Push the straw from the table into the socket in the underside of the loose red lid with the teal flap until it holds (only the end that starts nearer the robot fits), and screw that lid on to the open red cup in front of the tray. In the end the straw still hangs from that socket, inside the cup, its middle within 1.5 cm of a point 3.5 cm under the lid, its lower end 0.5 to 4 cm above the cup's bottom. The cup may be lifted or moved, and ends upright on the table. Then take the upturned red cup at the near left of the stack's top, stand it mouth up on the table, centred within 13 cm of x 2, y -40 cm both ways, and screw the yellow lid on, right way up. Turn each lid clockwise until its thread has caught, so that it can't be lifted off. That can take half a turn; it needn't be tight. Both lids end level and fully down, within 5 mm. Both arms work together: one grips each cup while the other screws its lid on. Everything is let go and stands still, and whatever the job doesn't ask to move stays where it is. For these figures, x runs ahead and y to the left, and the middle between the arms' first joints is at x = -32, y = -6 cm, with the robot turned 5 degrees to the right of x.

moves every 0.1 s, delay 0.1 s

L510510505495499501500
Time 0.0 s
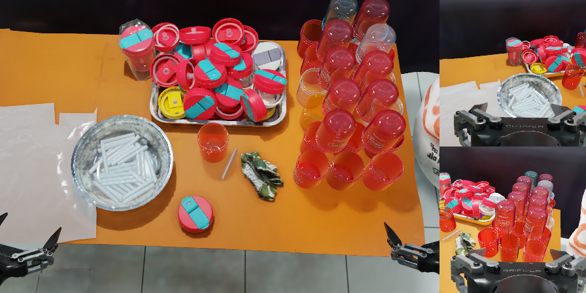C568 R583702297483558580597497523104e568665151 L412704298521557579596501474104e424667153

L520519511491498502500
L530519516491500501500e421472514
L521511511495501500500e420461509
L521522503490501502500e407451526
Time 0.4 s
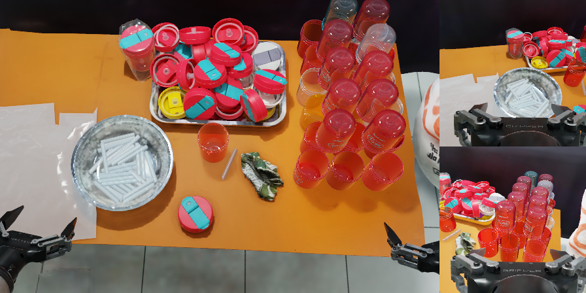C568 R583702297483558580597497523104e568665151 L418709302518564575597500477104e410664158

L525525507488500502500
L530526509488501503500
L519515507493501502500
L518515508494501502500e467494551
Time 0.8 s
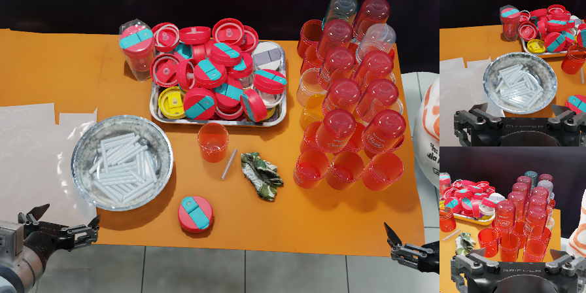C568 R583702297483558580597497523104e568665151 L427718305515575565598499478104e379651176

L521520512491499502500e466499567
L526523515490500502500
L516512512494500502500
L517512511494500502500e493507549
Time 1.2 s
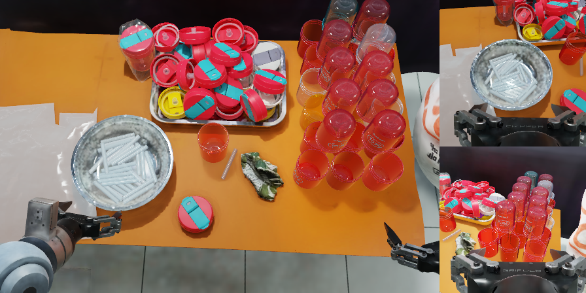C568 R583702297483558580597497523104e568665151 L435726309513583555598498480104e369653199

L522518511491499502500e496511560
L526521514490499502500
L516511512495500501500
L518511509495500501500e508511536
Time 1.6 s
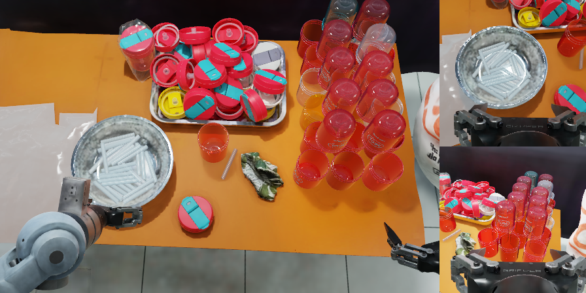C568 R583702297483558580597497523104e568665151 L443733312510589544598498482104e369659219

L523518506491499502500e514516546
L529519509491499502500
L529518507491499503500
L531519502490499502500e527520542
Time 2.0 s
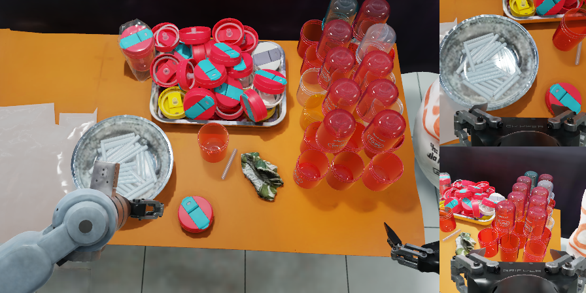C568 R583702297483558580597497523104e568665151 L452740313507594533599498484104e376666234

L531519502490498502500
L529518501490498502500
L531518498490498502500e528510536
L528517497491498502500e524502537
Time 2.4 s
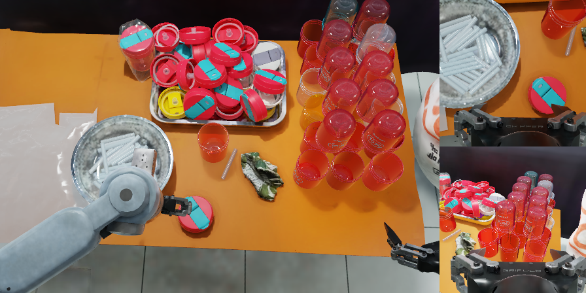C568 R583702297483558580597497523104e568665151 L465748312504598518599498487104e388674248

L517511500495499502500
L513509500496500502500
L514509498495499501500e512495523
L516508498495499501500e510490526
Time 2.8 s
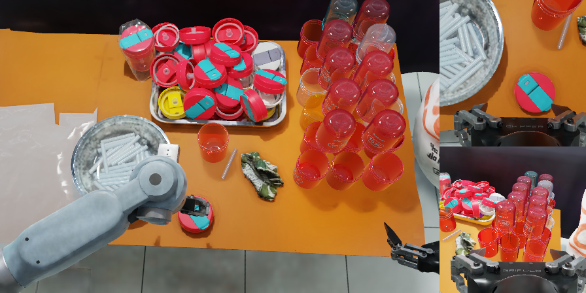C568 R583702297483558580597497523104e568665151 L474753310502600509599499488104e395675257

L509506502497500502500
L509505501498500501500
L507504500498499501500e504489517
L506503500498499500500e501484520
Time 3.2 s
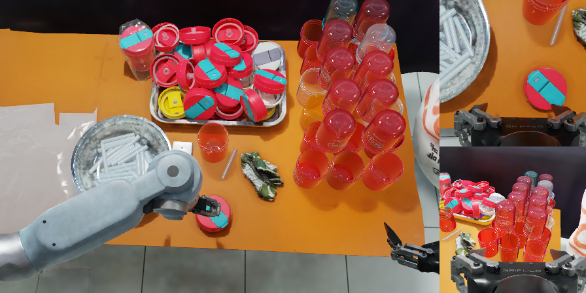C568 R583702297483558580597497523104e568665151 L478755309501600504599499489104e399673264

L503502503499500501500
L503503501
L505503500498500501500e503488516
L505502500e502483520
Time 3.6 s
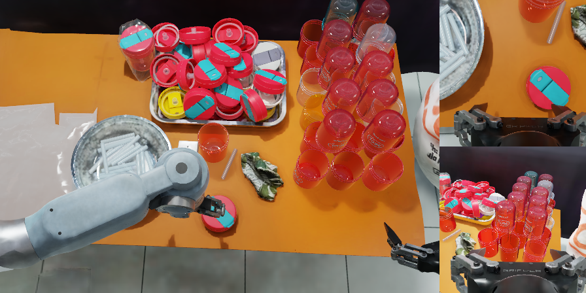C568 R583702297483558580597497523104e568665151 L480757308501600502599500490104e400670270

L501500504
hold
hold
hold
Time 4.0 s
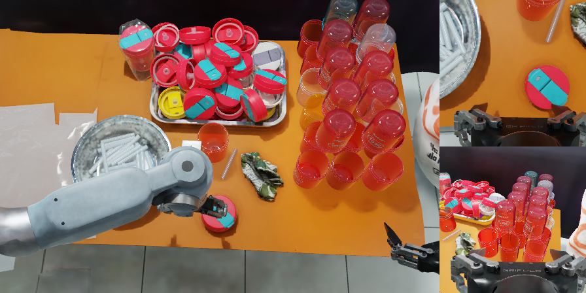C568 R583702297483558580597497523104e568665151 L481757309500600501599501490104e401666274

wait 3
L514501504500495500500
L529502508500490500500
Re515486495 L529502508500491499500e524498518
Re520482493 L522509507499491500500e520494518
R499502498 L519514510500491501500
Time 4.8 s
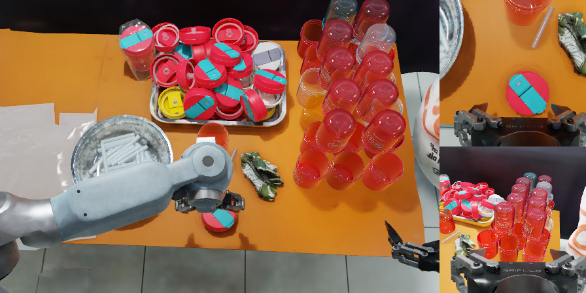C568 R583701298483558580597497523104e570663151 L491758311501600501600499502104e408667278

L514520506500495500500
Re516485496 L503526502e509500504
Re521481495 L496525498e505496505
R499502499 L497517500
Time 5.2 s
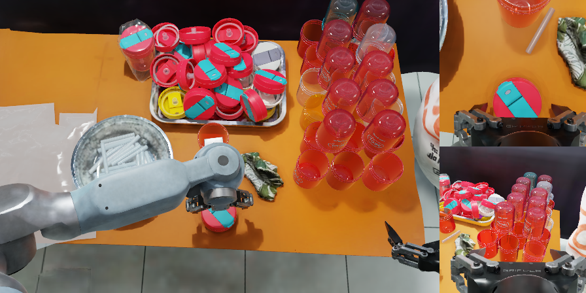C568 R583701298483558580597497523104e574660149 L496766313501600501600499508104e414667281

L498508501500500501492
Re509492498 L499503500500500501492
Re509492498 L500501499500501500484
L499501499500500500484
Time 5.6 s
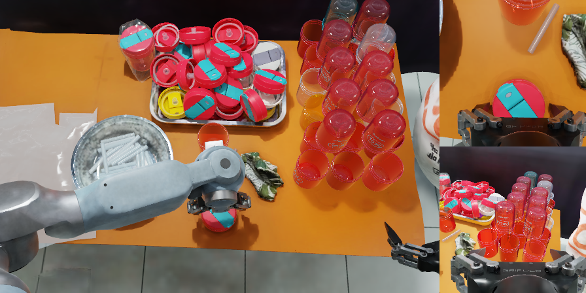C568 R583702297483558580597497523104e577657149 L496769313500600501600500508096e415667282

L499500499500500500484
L499500499500500500484
L499500499500500500484
L500500500500500500492
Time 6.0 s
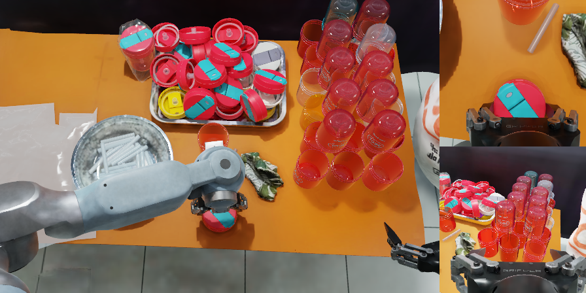C568 R583702297483558580597497523104e578656149 L496769313500600501600500508082e415667282

L500500500500500500492
R494497512496501500500 L499487500501500500492
R487493525492502499500 L499474500
R480486535493501499500 L502465502502501499490e490480511
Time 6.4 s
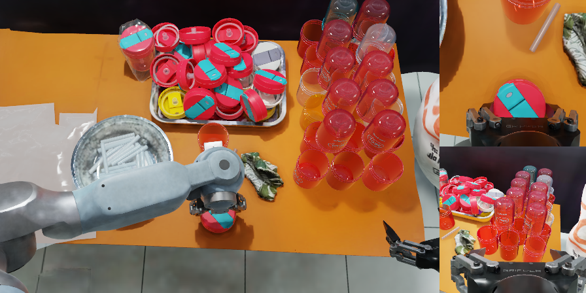C568 R582702300485562577598498521104e583656152 L495767312499600501600500508082e414666282

R485492521496499499500 L503476504e494479513
R487499516493499498500e575452547 L498486504505503499490
R486496524491501499500e579449571 L494491502508504498490
R482493530490500497500 L494489500510505497490
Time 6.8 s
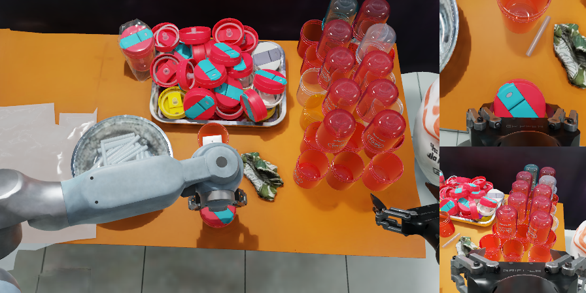C568 R576698311486568572598500519104e613645169 L494758314501600506600499505082e410660285

R489495519495500497500 L498492499506503498490e488487502
R489496520496500498500e528469558 L497494498507504498490e487486502
R483499524492502499500e533444584 L494492504511505497490
R484496528493501497500 L493493499510505497490
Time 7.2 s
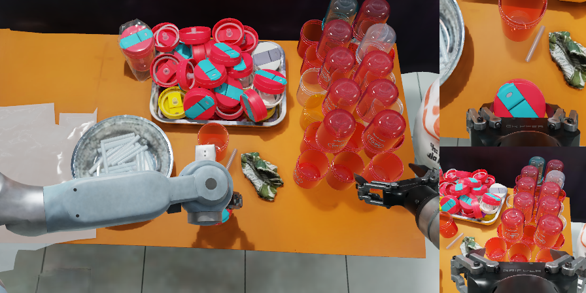C568 R569697319488576564598501517104e631628198 L492755315505598519600495500082e404656284

R483500525494501497500 L494492499510506496490
R479505524493501498500 L493492499512506496490
R483505520494500497500 L492494497510505497490
R479509516496500498500e477468560 L495495495509505497490
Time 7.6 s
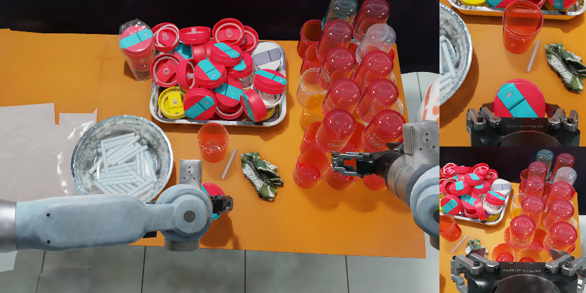C568 R560697329490582556599501515104e633597237 L489752317511593534599491491082e395654279

R473514514496501499500e474482558 L494493499511505497490
R473514512496500499500 L494494497510505497490
R474515511497500499500 L494495496509505497490
R472517509497501499500 L493494498510505497490
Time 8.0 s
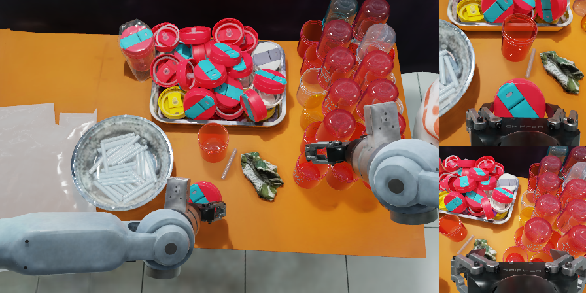C568 R550702333492586551599501515104e623588259 L486749317518586547598489483082e389652275

R469519507497501499500 L493495498510505497490
R482511506 L496498497505503498490
R482512506499500500500 L496498497506503498490e489501487
R476516507498501500500 L496493501510504497490e487500483
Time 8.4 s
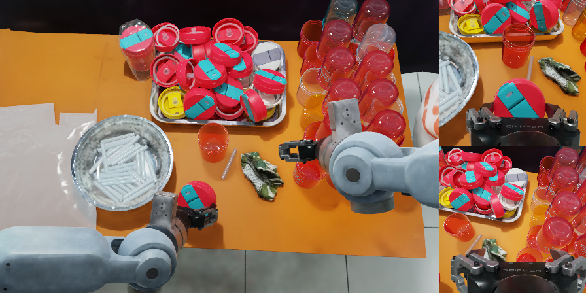C568 R540708335493587548599500513104e613588274 L484747318524579557596488475082e383651270

R469519507497500500500 L491496497509504497490
R481511506 L495498497505503498490
R482511507499501500500 L495498498506503498490
R476515508498501499500 L496494501510505497490
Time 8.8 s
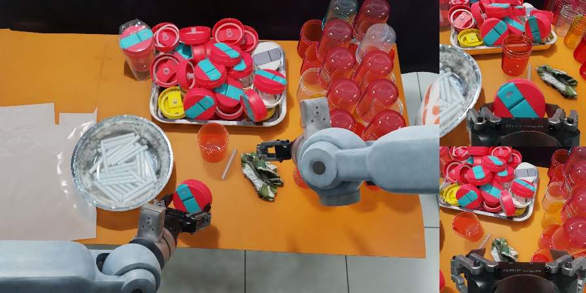C568 R530714337493589545599501513104e604591284 L482745318530571564594488469082e379650264

R468519508497500500500 L490496499510505497490
R481511507e485514514 L493499499505502499490
R482511507499501500500 L493499499506502499490
R475515507498501499500 L495494501509504497490
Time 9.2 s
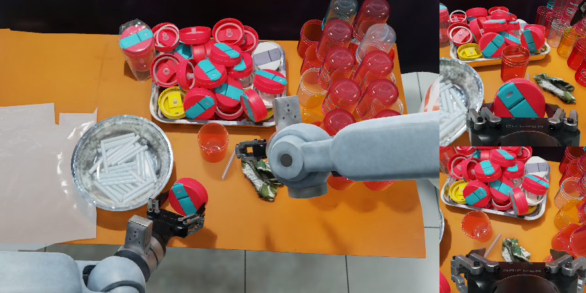C568 R521720339494590542599501512104e595596292 L480742319536561571592489463082e375649260

R468519508498501500500 L490498499510505498490
R481511507 L493499500506503499490
R482512507499501500500e487519509 L493500499506502499490e495501488
R475515508498501499500e482524511 L494495502509504497490e494502486
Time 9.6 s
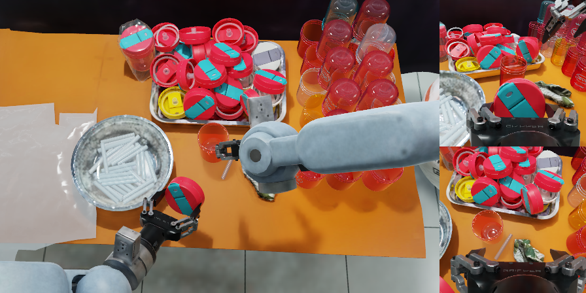C568 R512726341495592540599501511104e586602298 L478740319542551575589491456082e373648257

R470518507497500500500 L490498501509504497490
R481511506 L491498502506502499490
R486509507499501500500 L494499500505502499490
R484509505e491520503 L497497500506503499490
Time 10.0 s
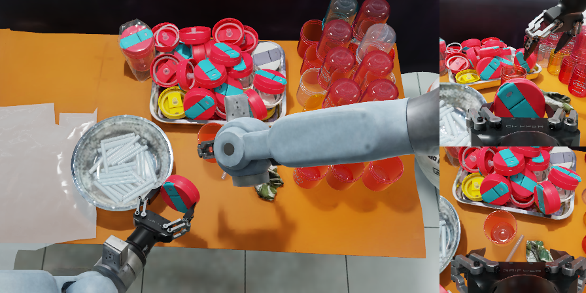C568 R503732343496593537599500511104e579610302 L476738319547540578587493451082e371649253

R484509505499501500500e494523502 L494500500505502499490
R488508503 L496500501504501499490
R490505504499500500500 L496500500503501500490e497503490
R492504503 L497500500502501500490e497503489
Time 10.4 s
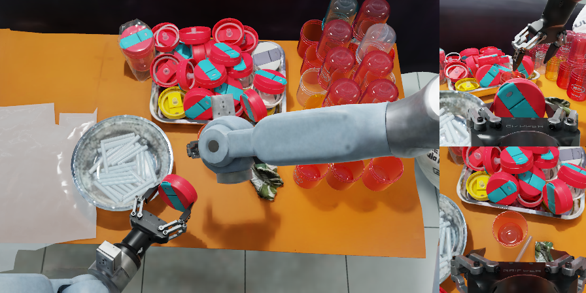C568 R497736344496593536599500510104e575616303 L474737320550534580585495448082e371649251

R494503504e499512500 L497500501502501499490
R495503503e501513499 L498499501
R495503502499501501500 L498499501502501500490
R496503503 L499498501
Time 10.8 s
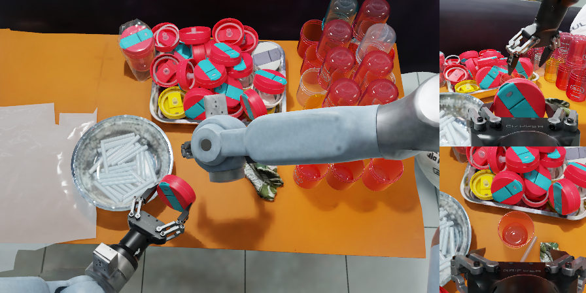C568 R495737344496594535599500511104e574620303 L474737319551532580585496447082e370650249

R495502503 L498499501502501500490e498504492
R496501501 Le499504492
R498500501 L498502501
hold
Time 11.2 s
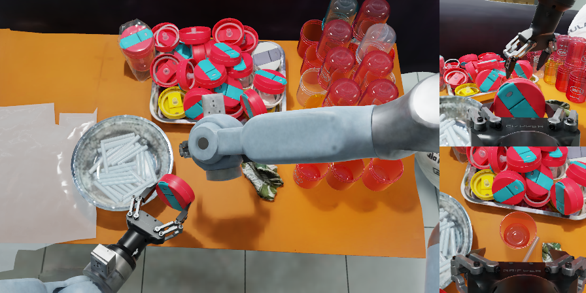C568 R493738345496594535599501510104e573621304 L473736320552530580584497446082e370650247

hold
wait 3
R500510509
R499519518
R502524521
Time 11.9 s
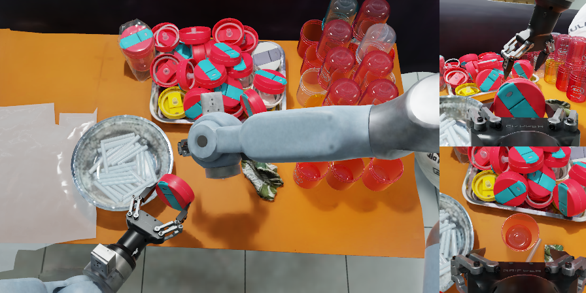C568 R492740347495594534599501511104e572622304 L473736320552530580584497446082e370650247

R503524520
R503522514
R502521511
R502512505500500499492
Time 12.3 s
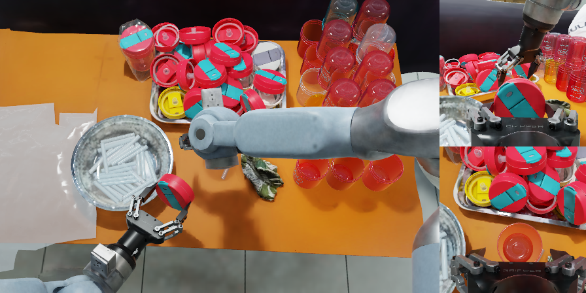C568 R492749353495594535599501510104e568627304 L473736320552530580584497446082e370650247

R502505502500500499492
R501500501500500500484
R501500501500500500484
R502500501500500500484
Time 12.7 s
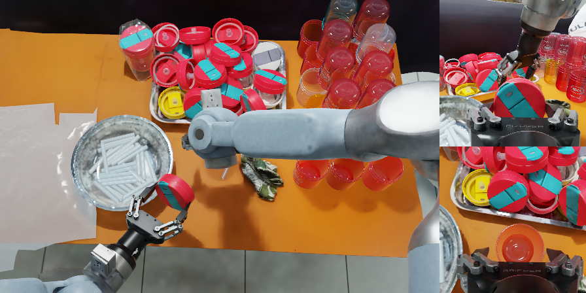C568 R492751354496594534599501510091e566629304 L473736320552530580584497446082e370650247

R502500501500500500484
R501500501500500500484
R501500500500500500484
R501500500500500500484
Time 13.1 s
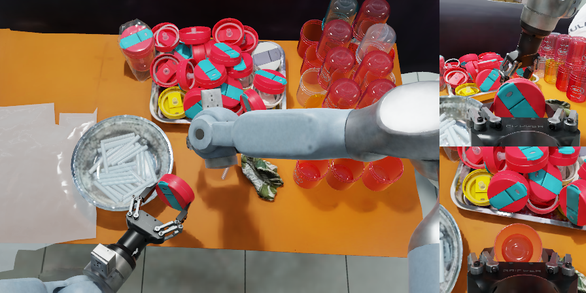C568 R492751354495594534599501510073e566629304 L473736320552530580584497446082e370650247

R501500500500500500492
R501500500500501500492
R496493501500500500492
R491486502
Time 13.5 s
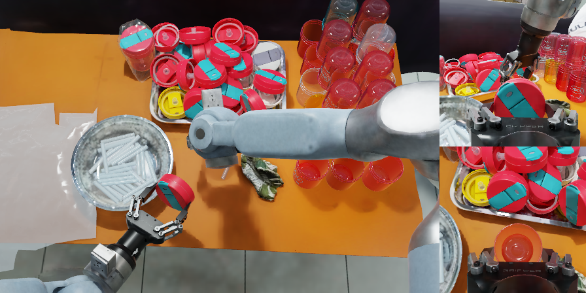C568 R493751354496594534599501510073e566629304 L473736320552530580584497446082e370650247

R478489506
R467498508
R477508505
R492513503
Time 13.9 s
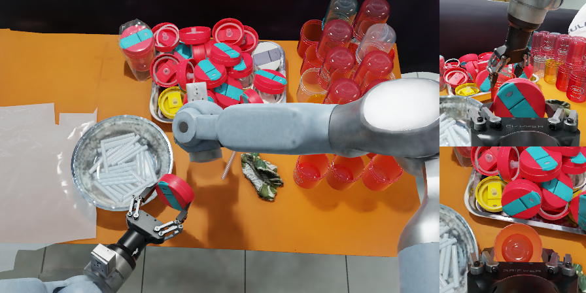C568 R484749356495594534599501511073e561629305 L473736320552530580584497446082e370650247

R500509501500501499523
R498503499500500500523
R498500499500500500518
R498500499500500500505
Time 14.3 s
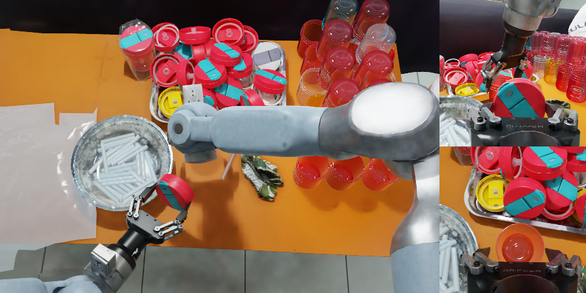C568 R484751357496594534599500510093e558631305 L473736320552530580584497446082e370650247

hold
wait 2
R502481491500501500500
R505461483500502501500
R512466478500507503492
